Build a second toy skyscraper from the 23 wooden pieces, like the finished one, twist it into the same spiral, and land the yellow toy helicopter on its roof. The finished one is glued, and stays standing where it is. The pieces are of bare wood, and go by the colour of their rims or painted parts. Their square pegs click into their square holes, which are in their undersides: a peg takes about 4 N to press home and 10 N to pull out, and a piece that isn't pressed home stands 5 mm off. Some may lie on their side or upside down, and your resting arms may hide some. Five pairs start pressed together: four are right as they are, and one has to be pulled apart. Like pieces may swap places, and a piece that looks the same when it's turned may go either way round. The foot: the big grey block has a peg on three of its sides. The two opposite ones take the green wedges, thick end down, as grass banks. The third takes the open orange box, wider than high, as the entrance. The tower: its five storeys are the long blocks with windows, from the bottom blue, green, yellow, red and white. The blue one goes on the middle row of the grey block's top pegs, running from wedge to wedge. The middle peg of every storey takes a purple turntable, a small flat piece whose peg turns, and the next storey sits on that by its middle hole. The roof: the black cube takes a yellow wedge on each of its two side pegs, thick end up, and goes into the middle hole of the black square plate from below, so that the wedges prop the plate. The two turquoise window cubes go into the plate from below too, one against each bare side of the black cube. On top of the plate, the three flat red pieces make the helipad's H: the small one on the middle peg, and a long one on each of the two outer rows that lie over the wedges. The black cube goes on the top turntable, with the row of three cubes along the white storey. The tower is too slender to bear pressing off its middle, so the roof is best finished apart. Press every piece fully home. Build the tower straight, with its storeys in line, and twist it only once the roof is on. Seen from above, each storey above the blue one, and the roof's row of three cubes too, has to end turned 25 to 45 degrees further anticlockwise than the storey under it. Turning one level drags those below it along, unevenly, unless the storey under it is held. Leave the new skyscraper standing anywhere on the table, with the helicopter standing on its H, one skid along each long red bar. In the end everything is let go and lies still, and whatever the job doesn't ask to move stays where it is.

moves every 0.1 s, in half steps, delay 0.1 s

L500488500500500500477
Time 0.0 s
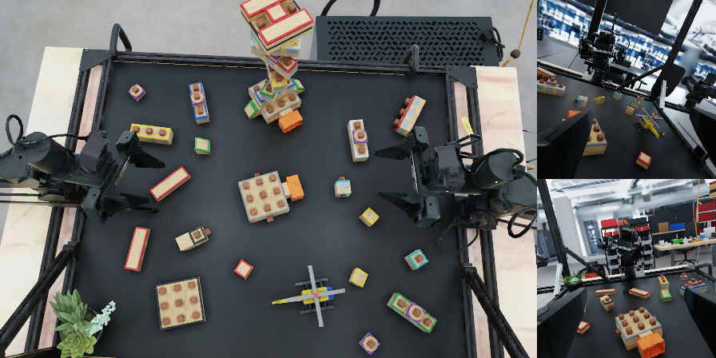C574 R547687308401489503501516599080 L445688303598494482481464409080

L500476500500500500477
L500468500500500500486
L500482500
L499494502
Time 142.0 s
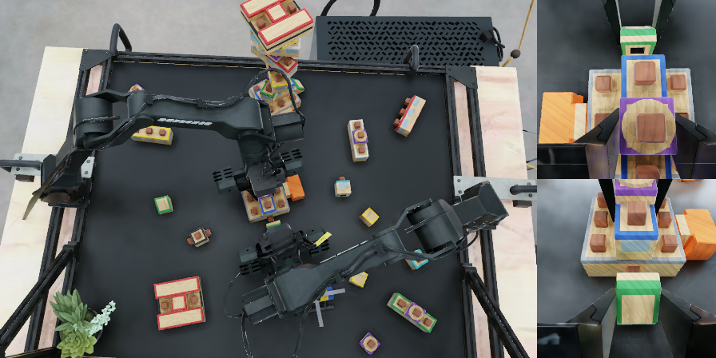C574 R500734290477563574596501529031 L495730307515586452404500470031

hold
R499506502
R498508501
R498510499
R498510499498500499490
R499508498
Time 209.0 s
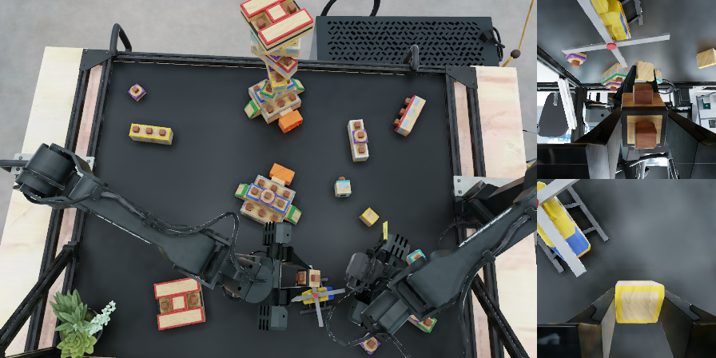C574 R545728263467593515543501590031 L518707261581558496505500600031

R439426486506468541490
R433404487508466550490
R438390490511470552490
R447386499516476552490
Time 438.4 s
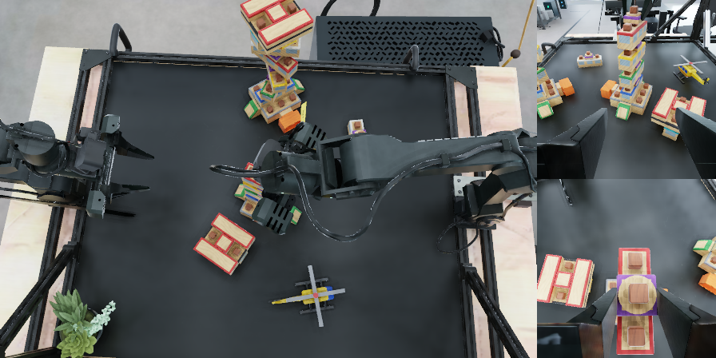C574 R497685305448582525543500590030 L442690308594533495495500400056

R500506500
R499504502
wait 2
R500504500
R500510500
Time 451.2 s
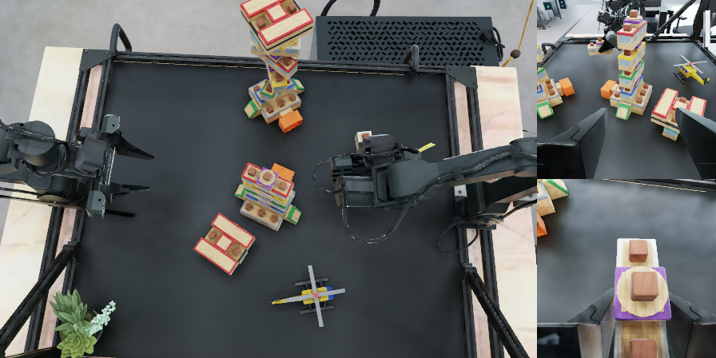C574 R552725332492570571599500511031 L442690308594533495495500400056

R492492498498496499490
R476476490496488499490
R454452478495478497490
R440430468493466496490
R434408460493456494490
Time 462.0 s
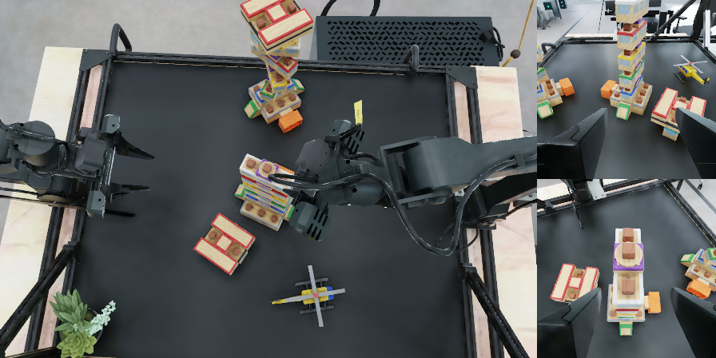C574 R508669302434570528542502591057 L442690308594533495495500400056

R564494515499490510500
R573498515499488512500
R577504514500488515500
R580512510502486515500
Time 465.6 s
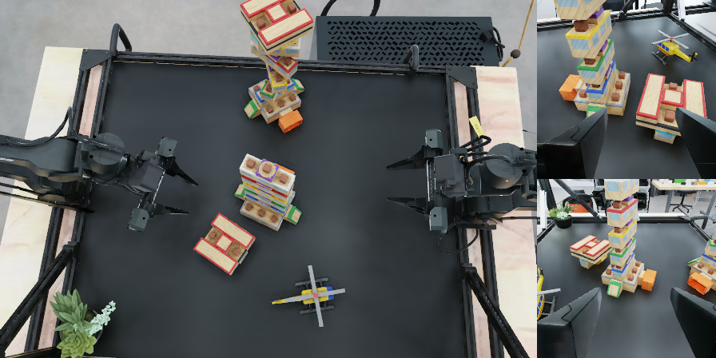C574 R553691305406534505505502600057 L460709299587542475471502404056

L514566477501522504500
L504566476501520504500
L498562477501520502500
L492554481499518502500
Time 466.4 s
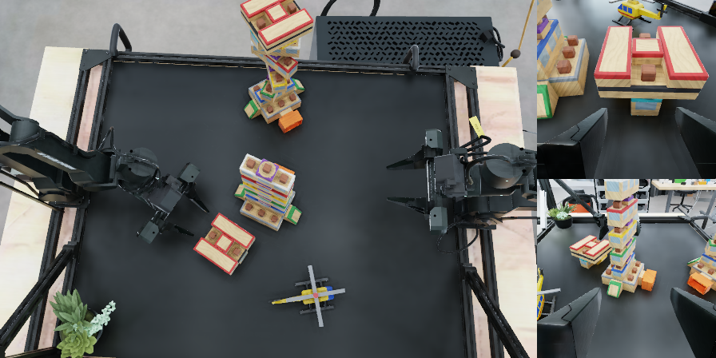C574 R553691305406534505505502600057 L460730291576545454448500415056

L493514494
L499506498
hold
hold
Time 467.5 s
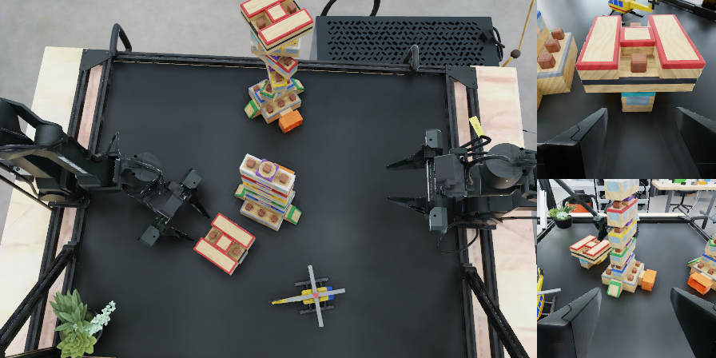C574 R553691305406534505505502600057 L460733289575545452446501416056

L512506493
L515506491
L512508495
L510504494
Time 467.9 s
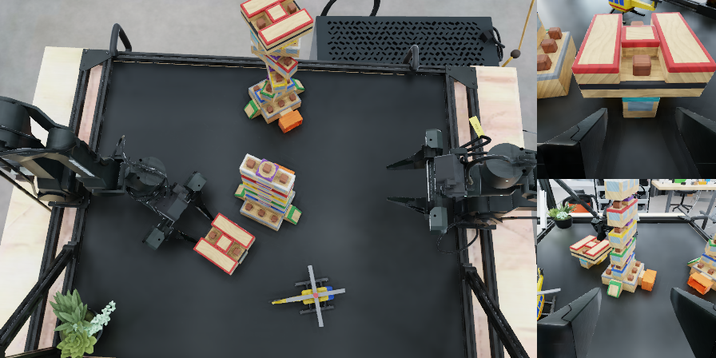C574 R553691305406534505505502600057 L462735287575546452446501416056

L510504494
L510504494
L507504496
L507504496
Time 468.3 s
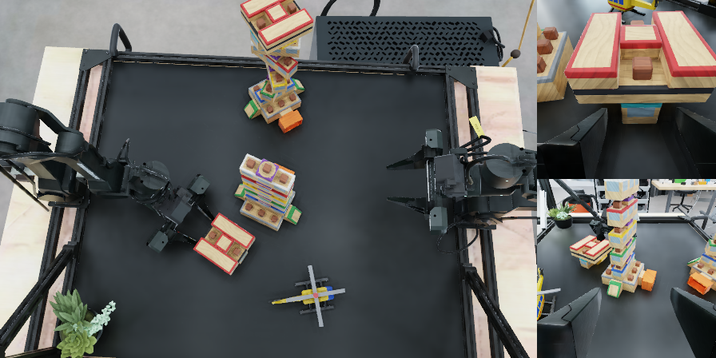C574 R553691305406534505505502600057 L464736286575546452446501416056

L509504496498502499500
L509504496
L507504496
L508504494
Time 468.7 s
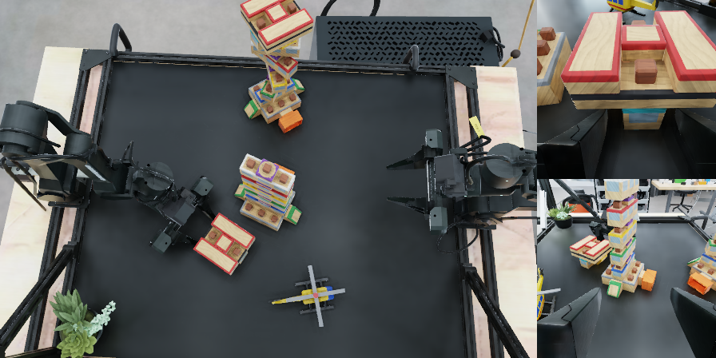C574 R553691305406534505505502600057 L465737285575545451445500417056

L507504496
L509504496
L509504496
L507502496
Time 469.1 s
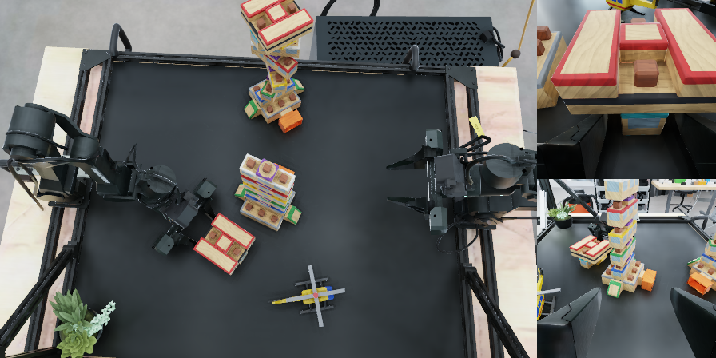C574 R553691305406533505505502600057 L467738284574545451445500417056

hold
hold
hold
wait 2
L499498502500498500460
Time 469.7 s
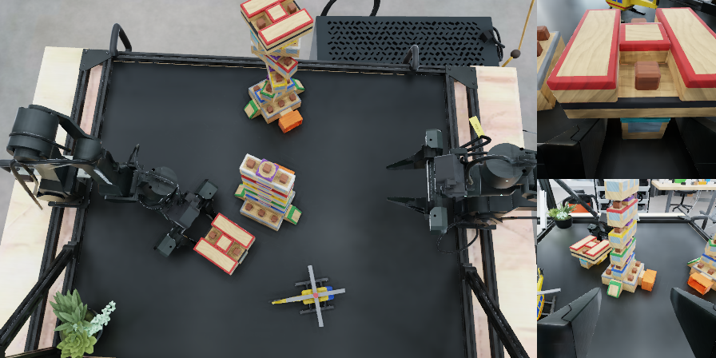C574 R553691305406533505505502600057 L467738284574545451445500417056

L500500500500498500460
L500500500500500500460
L500500500500500500469
L500498500501500498469
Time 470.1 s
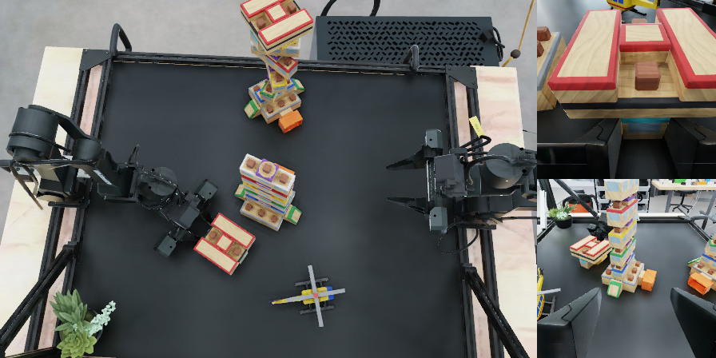C574 R553691305406533505505502600057 L468738284575545451445500416031

L498500499500500500469
hold
hold
hold
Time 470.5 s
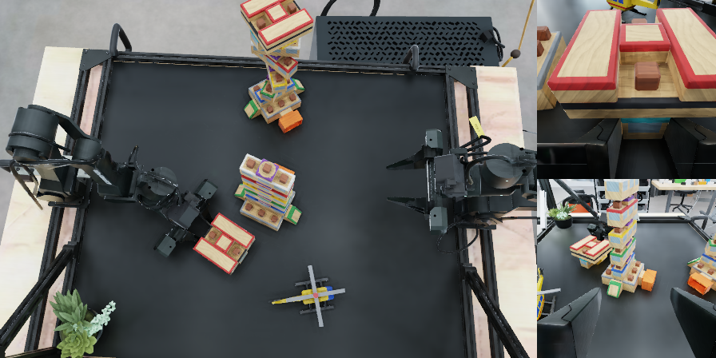C574 R553691305406533505505502600057 L467738284575545451445500416031

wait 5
L495490503
L491480510
L487476509
L487474509
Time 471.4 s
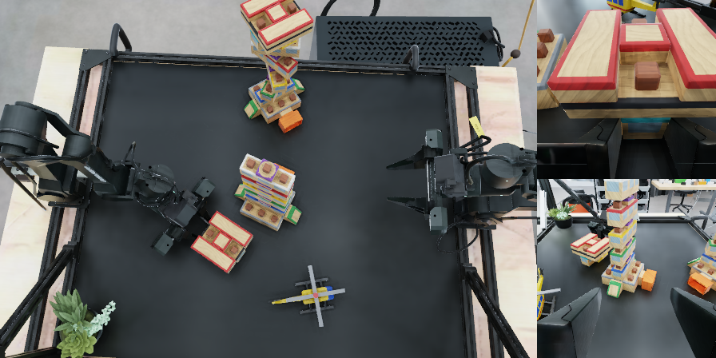C574 R553691305406533505505502600057 L466736285575545451446499416031

L487474509
L488474507
L488474507
L487474509
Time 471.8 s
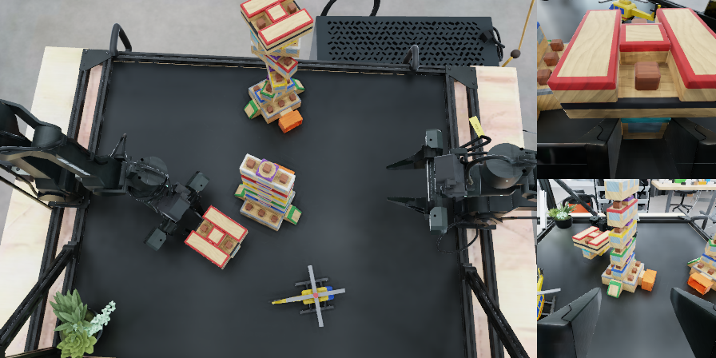C574 R553691305406533505505502600057 L463731287575545451446499416031

L487472509
L487474509
L488474507
L487474509
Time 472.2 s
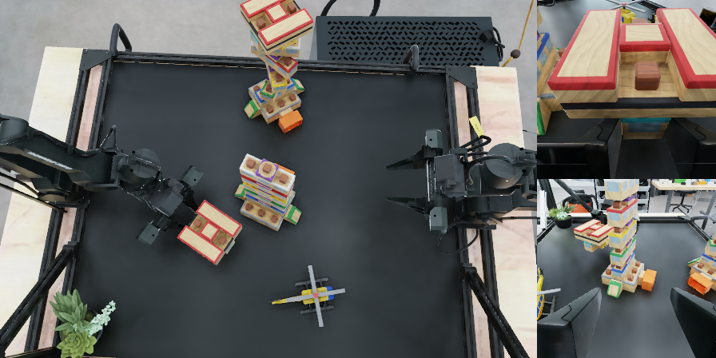C574 R553691305406533505505502600057 L461726288575545451445499416031

L495482505
L499492502
L502494501
L502496501
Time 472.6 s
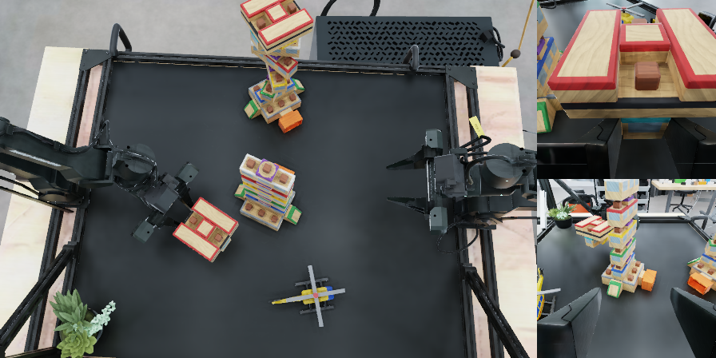C574 R553691305406533505505502600057 L459723289575545451445499416031

hold
hold
hold
hold
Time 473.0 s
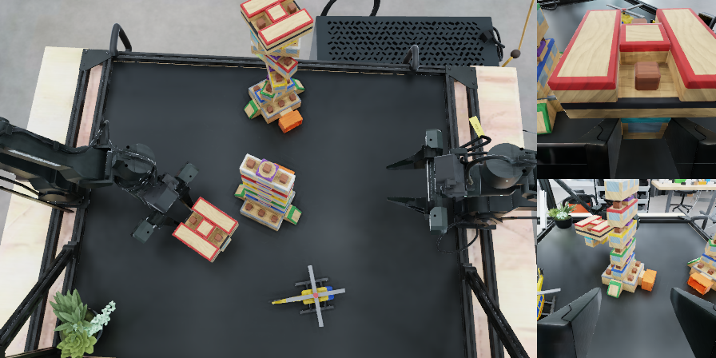C574 R553691305406533505505502600057 L459723289575545451445499416031

L504496501
L510486501
L516476500
L523464500
L529450501
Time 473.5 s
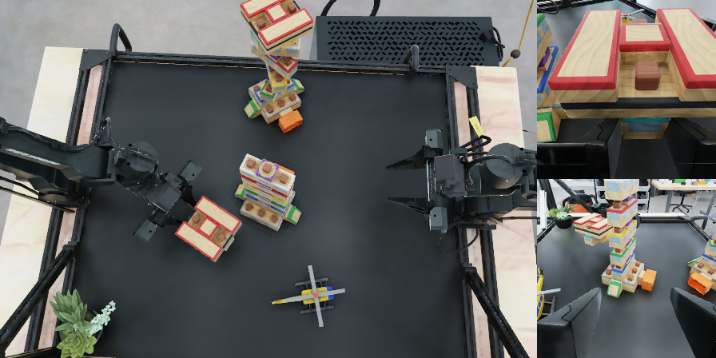C574 R553691305406533505505502600057 L462720289575545451445500416031

L531436502
L525426500
L518418501
L512410501501500502490
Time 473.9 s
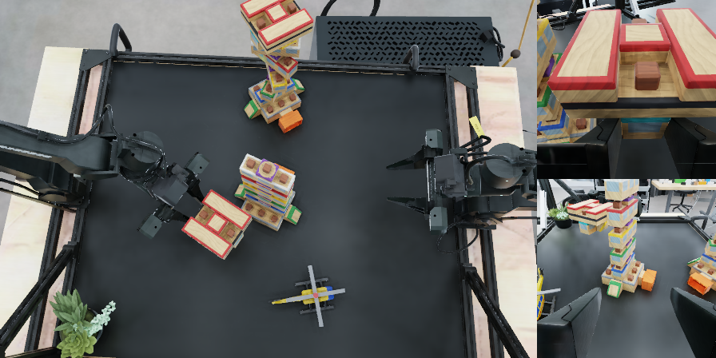C574 R553691305406533505505502600057 L467707289575545451445500416031

L504406501
L496402501
L485406500
L477410500
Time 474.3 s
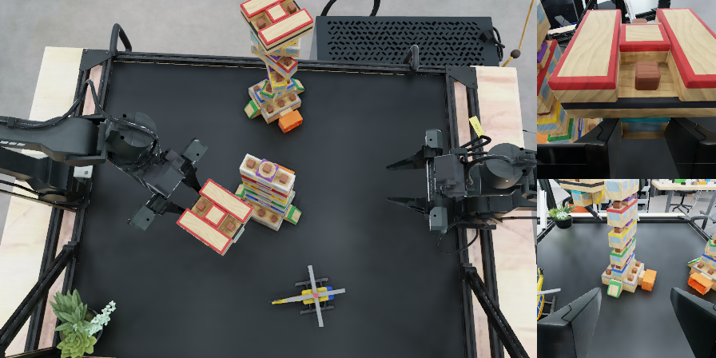C574 R553691305406533505505502600057 L468688289574546451445499416031

L471418501
L469430498
L471444499
L477458500
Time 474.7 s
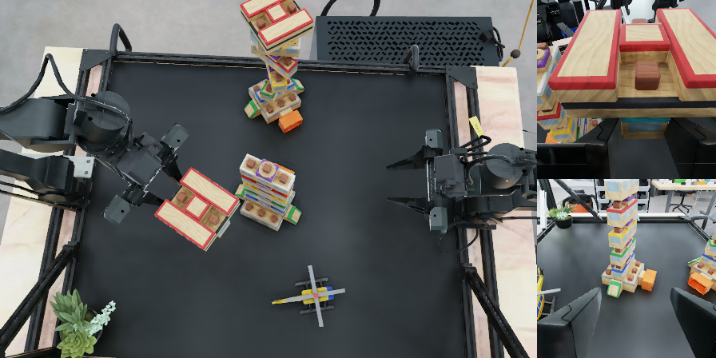C574 R553691305406533505505502600057 L463672289574546451445500416031

L485478500
L494492500
hold
hold
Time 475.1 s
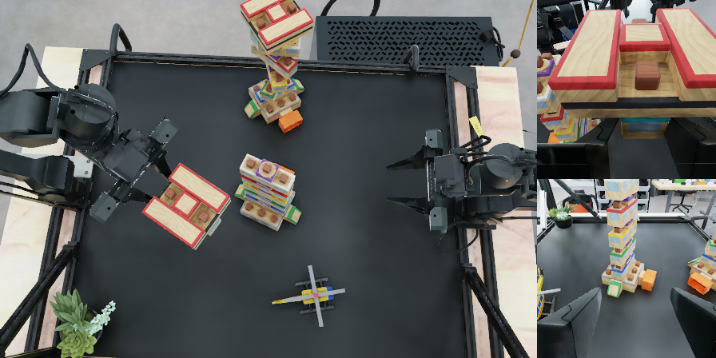C574 R553691305406533505505502600057 L460668289574546451445500417031

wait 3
L513498507500498500490
L548486523500492500490
L587474545501488498490
L615476565501484498490
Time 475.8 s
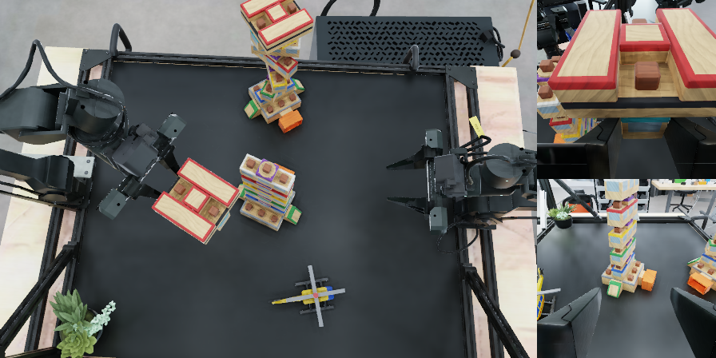C574 R553691305406534505505502600057 L466666292576546454448499415031

L622482577501484498490
L607492573501486498490
L569500551500492500490
L529502522
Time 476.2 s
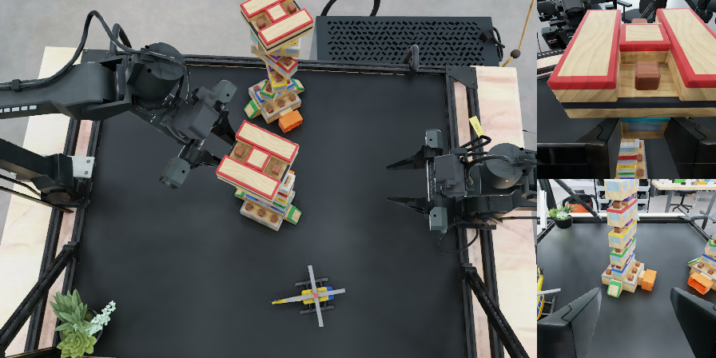C574 R553691305406534505505502600057 L488664307581546462458500409031

L507498504
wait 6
L500504500
L500508500
L500512500498500499490
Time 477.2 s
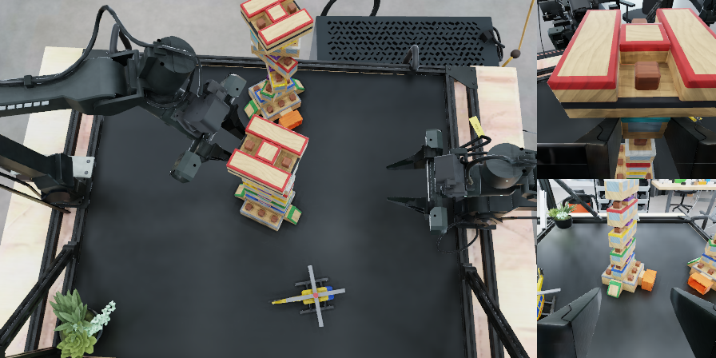C574 R553691305406533505505502600057 L491665308581546462458500409031

L500510500
L500510500
L498508499
L498504499
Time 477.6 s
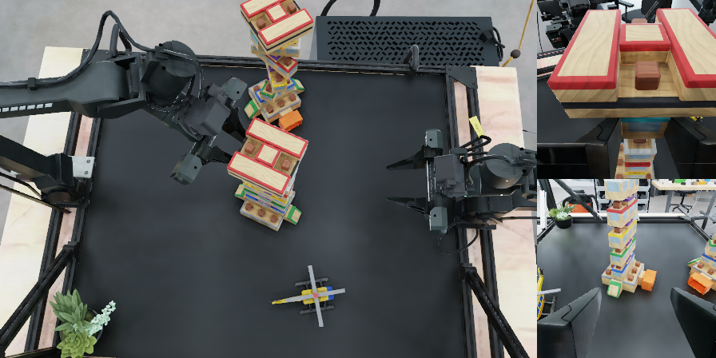C574 R553691305406533505505502600057 L491667308581545462457500410031

L500504500
L499506502
L500504500
L500508500
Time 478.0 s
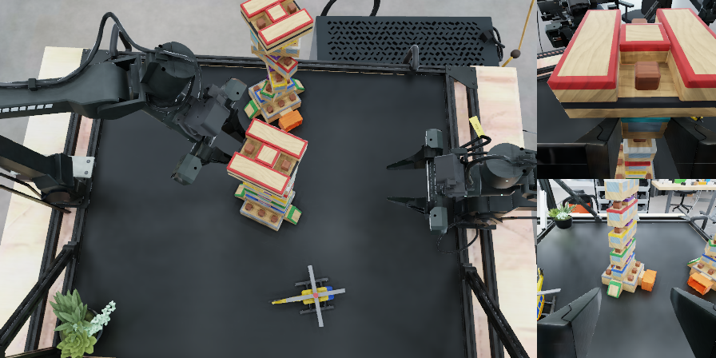C574 R553691305406533505505502600057 L490667308581545462457500410031

L500508500
L500508500
L499510502
L498506499
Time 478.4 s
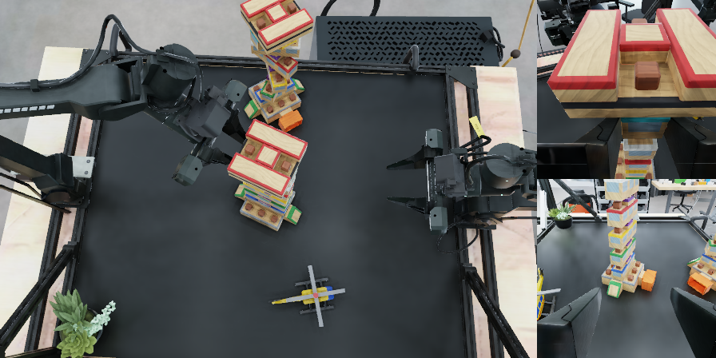C574 R553691305406533505505502600057 L491669308581545462457500410031

L499504502
L499504502
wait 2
L500506500
L500510500
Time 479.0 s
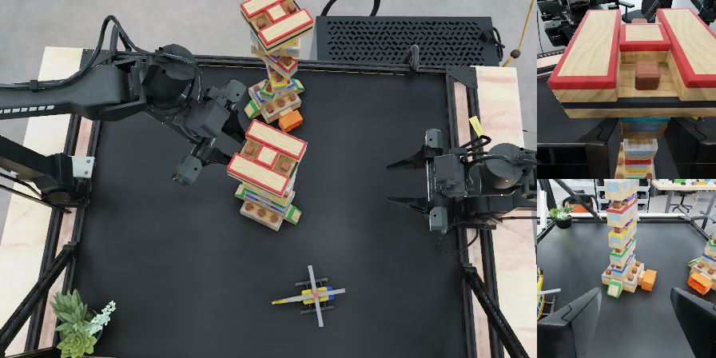C574 R553691305406533505505502600057 L490669308581545462457500410031

L500510500
L499510502
L500510500
L501506498
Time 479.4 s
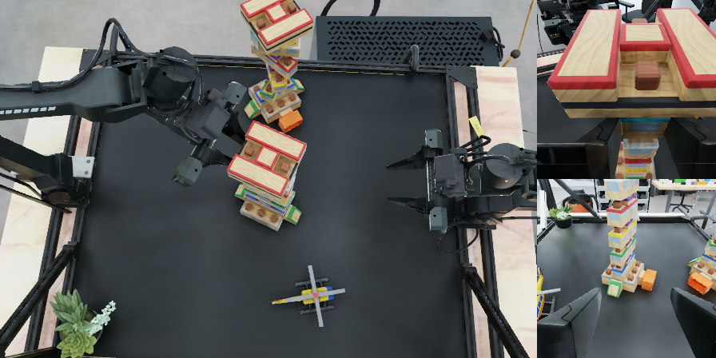C574 R553691305406534505505502600057 L490670308581544462457500410031

L500506500
L500500500
L499498502
hold
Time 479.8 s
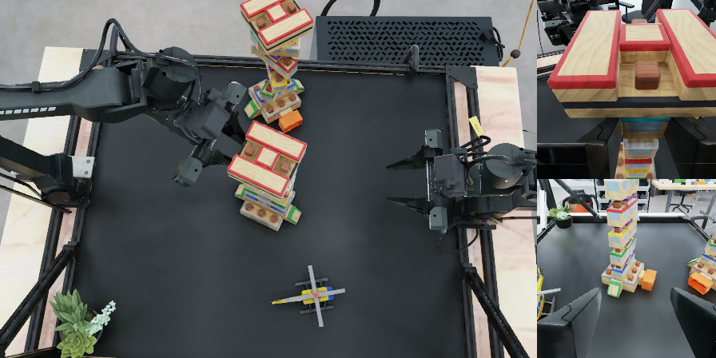C574 R553691305406534505505502600057 L490670308581544462457500410031

hold
hold
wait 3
R498496501501500502500
R487490503503504503500
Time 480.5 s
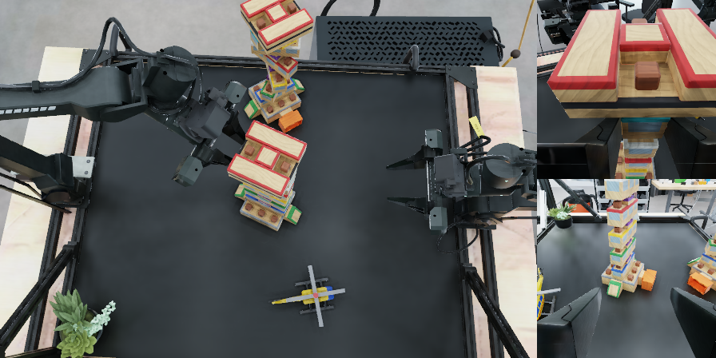C574 R553691305406533505505502600057 L490670308581545462458500409031

R473478509503508503500
R457466514503512505500
R445456515502514507500
R433456511504518509500
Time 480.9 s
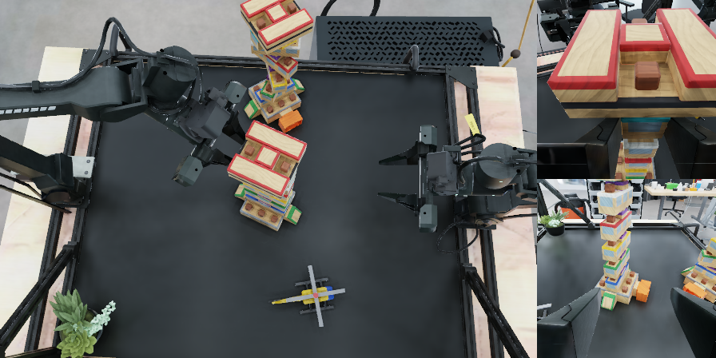C574 R547686306405531511511499599057 L490670308581545462458500409031

R423456509503520511500
R415462501503520511500
R413468494501522511500
R415478484501522513500
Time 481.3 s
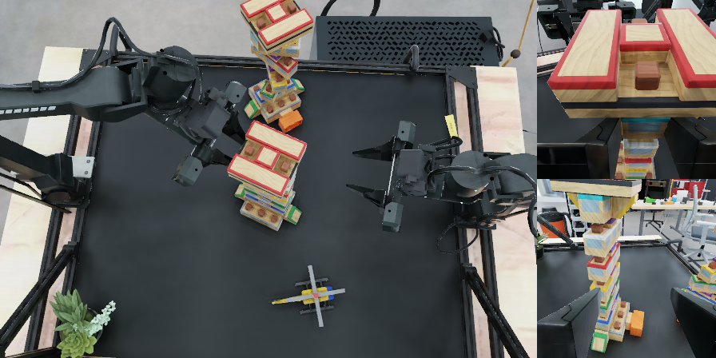C574 R531679307406525524524497597057 L490670308581545462458500409031

R421488479501520513500
R430496476499518512500
R441502474499516510500
R453508475498514508500
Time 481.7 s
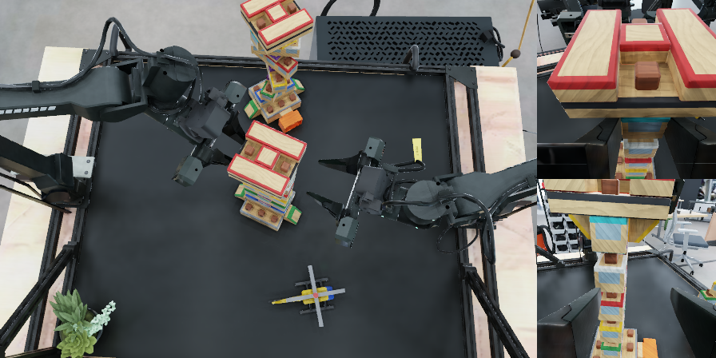C574 R515678303409517537537498593057 L490670308581545462458500409031

R464510480498510506500
R479506486499506504500
R493504496
hold
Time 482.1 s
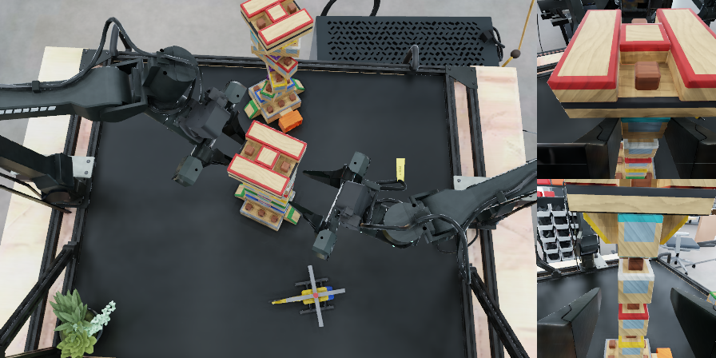C574 R509679299410514542543500590057 L490670308581545462458500409031

hold
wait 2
R493498504
R486500507
R488498505
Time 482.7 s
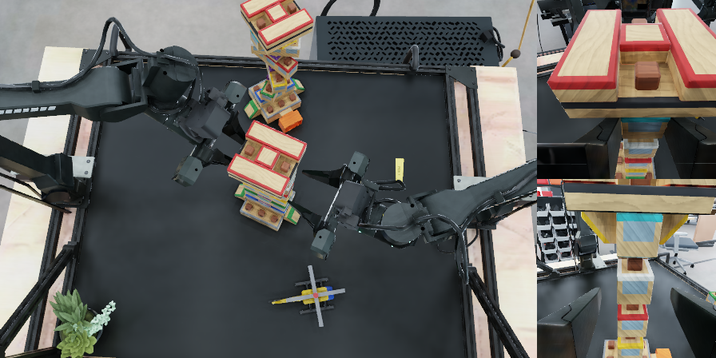C574 R508679300411514543543500590057 L490670308581545462458500409031

R489500503
R486502505
R486500507
R488500505
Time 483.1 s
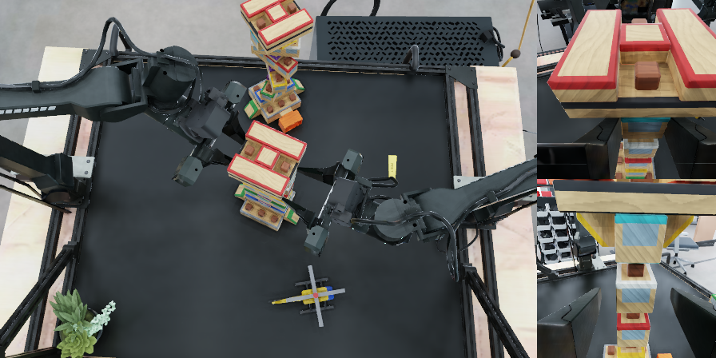C574 R506680301411514543543500590057 L490670308581545462458500409031

R488500505
R491502504
R491500504
R491500504
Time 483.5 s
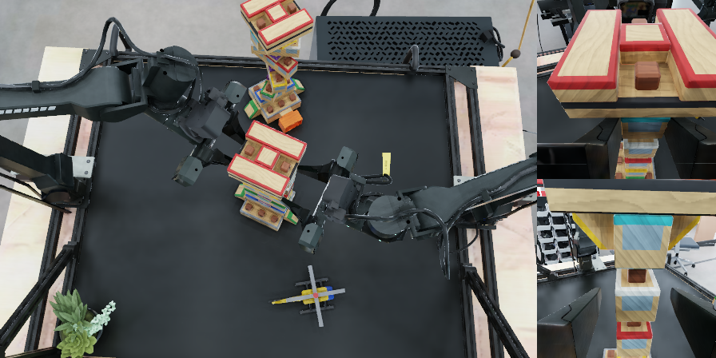C574 R504680302411514543543500590057 L490670308581545462458500409031

R489500503
R491502504499500502500
R491500504
R491502504
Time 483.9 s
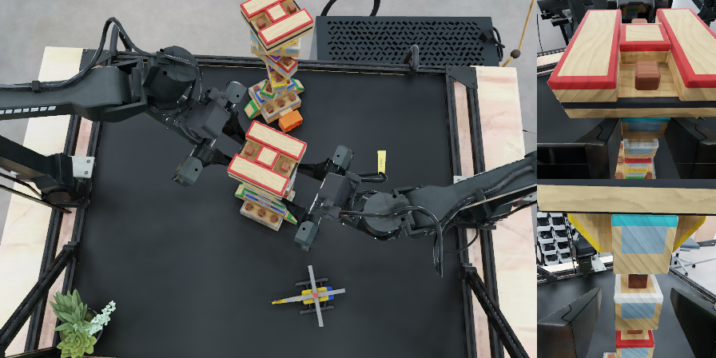C574 R502680303411514543543501590057 L490670308581545462458500409031

R491502504
R491502504
R490502506
R493500502
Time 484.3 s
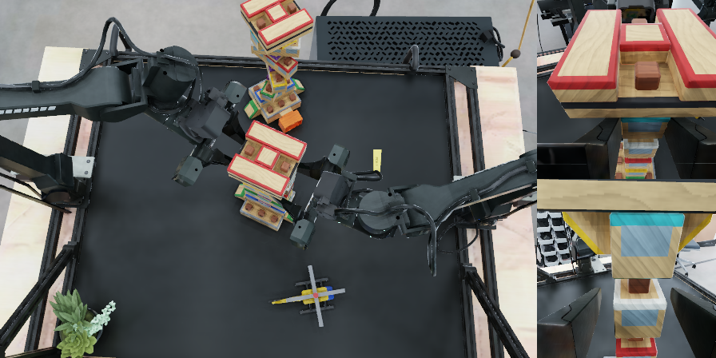C574 R500680304411514543543501590057 L490670308581545462458500409031

hold
hold
hold
R501500498502500501460
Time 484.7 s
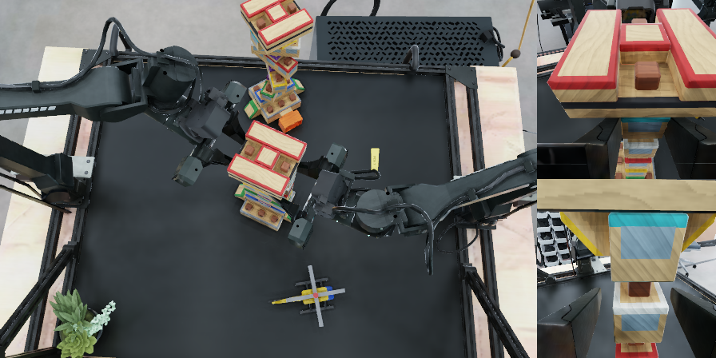C574 R500681304411514543543501590057 L490670308581545462458500409031

R500500500502500499460
R500498500500500500460
R500500500500500500469
R500500500500500500470
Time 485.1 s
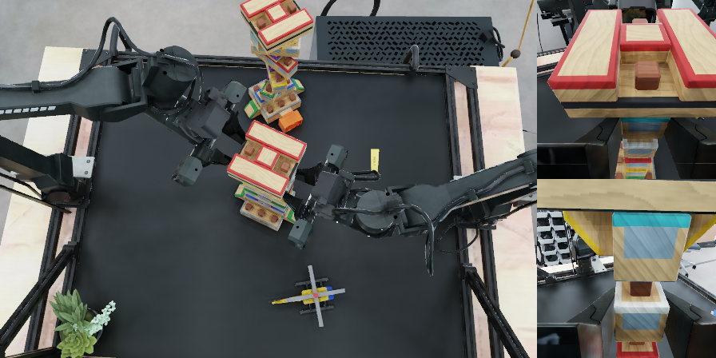C574 R500680304411514543543501590031 L490670308581545462458500409031

R500500500500500500470
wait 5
L501500498501490498490
L499502496500482500490
L497502495499474502490
L497500495500472500490
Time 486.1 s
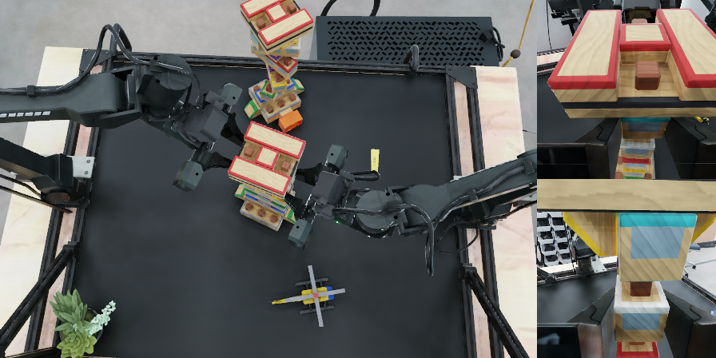C574 R500680304411514543543500590031 L490670307584545469465500406031

L498500493498476499490
L501500496498476499490
L500500494500472500490
L500500494500474500490
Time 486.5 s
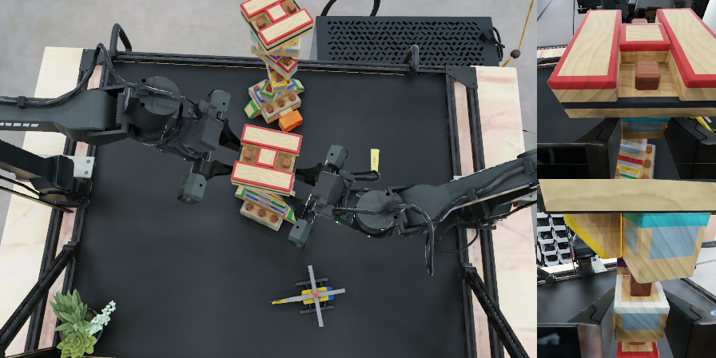C574 R500680304411514543543500590031 L490670306588545484482500402031

L500500494498474499490
L500500492498472499490
L500500494500476500490
L501500496500478500490
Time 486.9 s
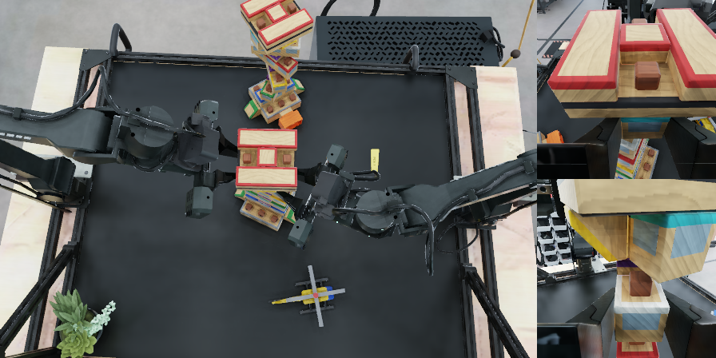C574 R500680304411514543543500590031 L490670305589545501501500400031

L501500496499476502490
L502498494498478499490
L501502496500484500490
L501502498500494500490
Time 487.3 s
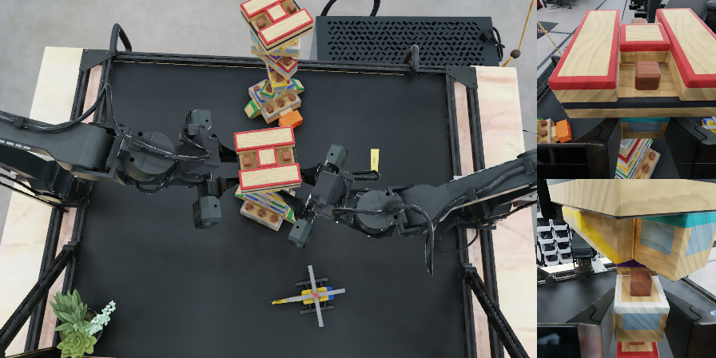C574 R500680304411514543543500590031 L490670304588545514516500401031

hold
hold
hold
hold
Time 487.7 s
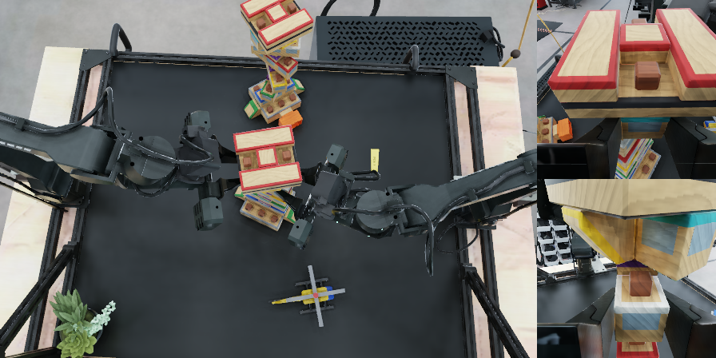C574 R500680304411514543543501590031 L490670304588545516518500402031

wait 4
L500498500500500500514
L500500500500500500506
hold
hold
hold
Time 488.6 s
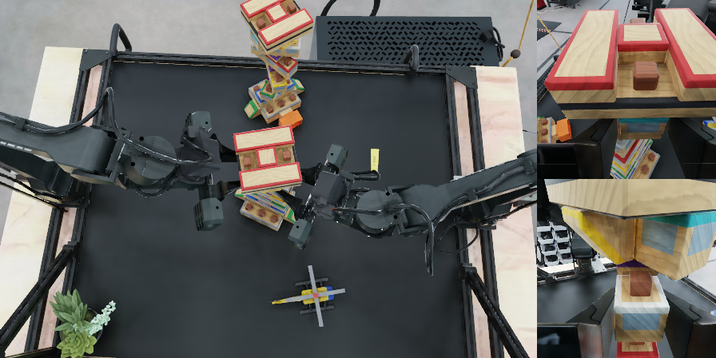C574 R500680304411514543543501590031 L490670303588545515517500401037

hold
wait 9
L492500498500500500520
L483502495500500500520
L478500496500500500513
